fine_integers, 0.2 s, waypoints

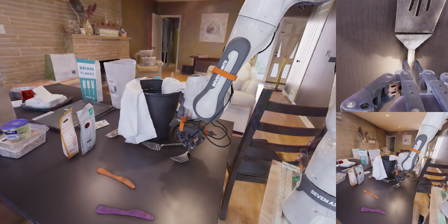R 438 -53 21, 0 0 -100, 98 19 0, 12. Camera 159 507 480, 54 -74 -41, -79 -60 5
43833,-5316,2074,19945,24263,51,1191

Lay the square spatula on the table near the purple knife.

42911,-2714,7509,18179,25650,-50,17
